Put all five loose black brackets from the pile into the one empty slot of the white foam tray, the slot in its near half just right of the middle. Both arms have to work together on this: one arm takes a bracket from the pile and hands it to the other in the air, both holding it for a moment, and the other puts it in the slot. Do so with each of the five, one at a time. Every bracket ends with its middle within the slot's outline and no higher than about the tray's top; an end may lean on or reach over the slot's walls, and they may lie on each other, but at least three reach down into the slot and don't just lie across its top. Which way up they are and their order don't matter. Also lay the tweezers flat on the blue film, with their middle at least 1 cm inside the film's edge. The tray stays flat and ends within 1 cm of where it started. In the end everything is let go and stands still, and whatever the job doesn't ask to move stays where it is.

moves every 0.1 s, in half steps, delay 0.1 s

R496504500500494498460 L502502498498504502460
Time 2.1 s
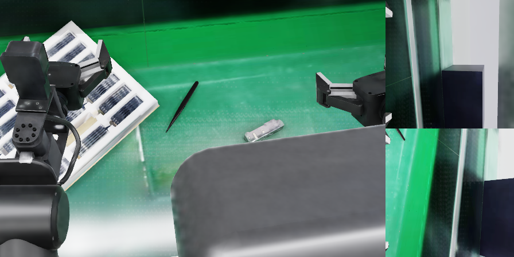C569 R558665339474556579595502530107e591660227 L451662353504524597600499496107e450663215

R494508498498488496460 L502504496498506502460
R488516495496478494464 L504506492498512504460e444486495
R486520497496470492484e585474521 L507510490496518506460e428482494
R486522497497466490495e596466528 L507518486491522509472
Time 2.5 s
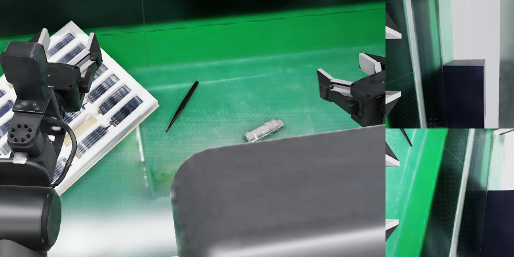C569 R556667338466558574591501541066e598658229 L453663352511525596599500489063e445661214

R494524500499468488500 L509518485492524507483
R486522497499466488500 L509518483492524507494
R484526493495464488500 L507518482491524509500
R484524495497464488500 L507518484491526509500
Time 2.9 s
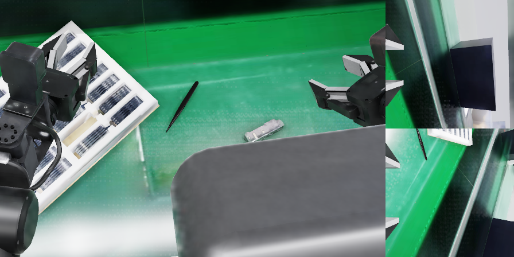C569 R553671337453562563578496562063e615651235 L455666349526531591596504471041e434658214

R486524497497466490500 L507518484489526509500
R484526495497466490500 L507516484491526509500
R486524497497466488500 L507514486493526510500
R486526495497464488500 L507516486492524507500
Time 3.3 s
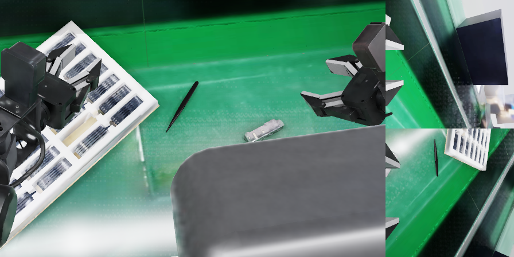C569 R549676336444567548560493580063e626642244 L458670345541539582588508453041e424653216

R486524497497464490500 L509514487492524507500
R486526497497464490500 L511516485492526507500
R486524499497466488500 L513516485492526507500
R486526497497466488500 L511516485491526509500
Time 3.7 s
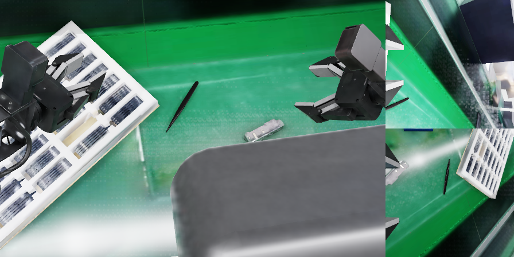C569 R546681335438573531536492593063e633635255 L460673342553547571577509437041e416649219

R486522497499464490500 L513514485493526510500
R488524497497464490500 L511514487494526508500
R488524499497466490500 L511516485492526507500
R486524501499466490500 L509516487491526509500
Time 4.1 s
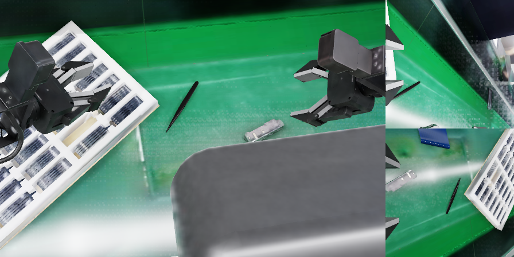C569 R544686333438578513510492599063e633632265 L463676338562553557563509423041e410644224

R486524499499466490500 L511516487491528509500
R484524497497466490500 L511516487494526508500
R484524497497464490500 L511516487494526508500
R484524499496464492500 L511516485491526509500
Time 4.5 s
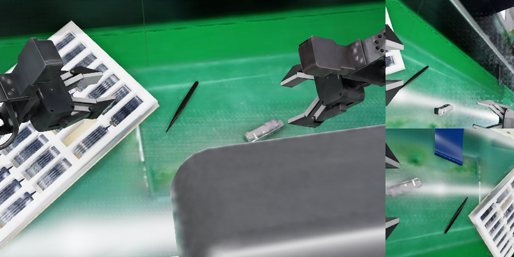C569 R541691333444582496484495599063e629632273 L465679335568560541547507412041e405640230

R486524499496466492500 L509514485491526509500
R488526499497466490500 L511514485492526507500
R488524499497468490500 L511514487494524508500
R492514502498480494500 L506508494496516506500
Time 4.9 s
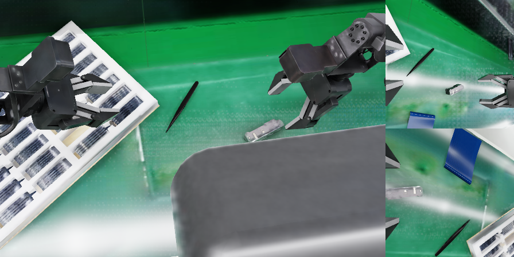C569 R539696332453586480460499592063e623634281 L467682331571566524529504404041e403638236

R494512504500492498500 L504506496498512504500
R496514502 L504506494498510504500
R494514498 L504508492496510504500
R494512498 L502508494496510502500
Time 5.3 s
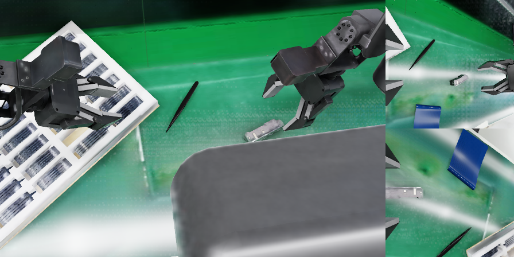C569 R538699332456586477454500589063e620635284 L468684330571569516520502402041e403638240

R496514498 L504506494498510502500
R496516498 L504506492496512504500
R496512498 L504504494498508504500
R496506498
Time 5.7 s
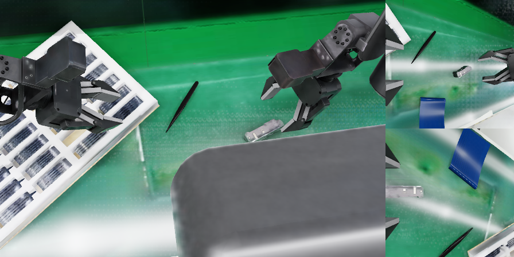C569 R538701332456587477454500589063e620636284 L469685328570571509513500401041e403638242

hold
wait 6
R500512498
R500524498
R500530496
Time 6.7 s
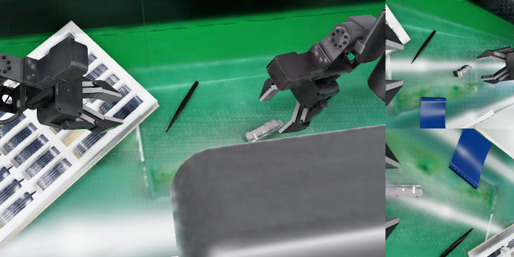C569 R537703332455586477454500589063e619637283 L469685328570571509512500401041e403638243

R500528496
R500524498
R502520498
R500516500
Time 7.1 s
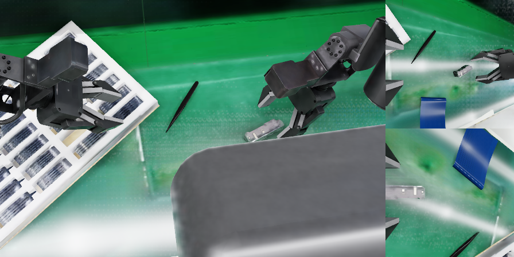C569 R537709332455586477454500589063e618638283 L469685328570571509512500401041e403638243

R500516498
R500512498
R502512498
R500512500
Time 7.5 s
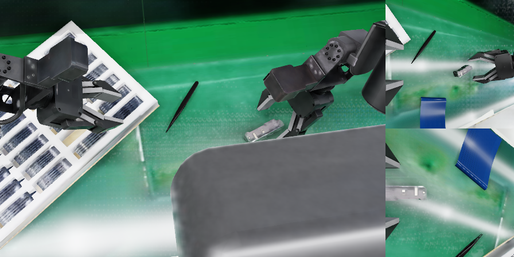C569 R538711331455586477454500589063e617639283 L469685328570571509512500401041e403638243

R500508500
hold
hold
hold
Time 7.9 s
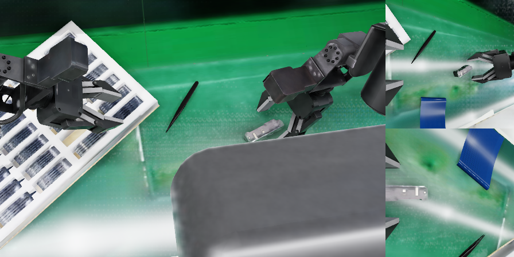C569 R538713331455586477454500589063e616639283 L469685328570571509512500401041e403638243

R500500500500502500460
R500500500500502500460
R500500500500500500460
R500498502500500500469
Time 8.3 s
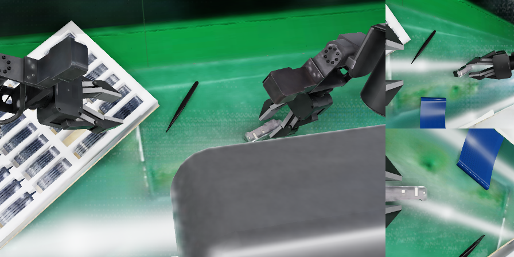C569 R537713331455586477454500589027e616640283 L469685328570571509512500401041e403638243

R500498502500500500480 L502504500
R500498502500500500483 L506508500
R498486502500500500483 L512518501
R496472500500500500483 L518524501
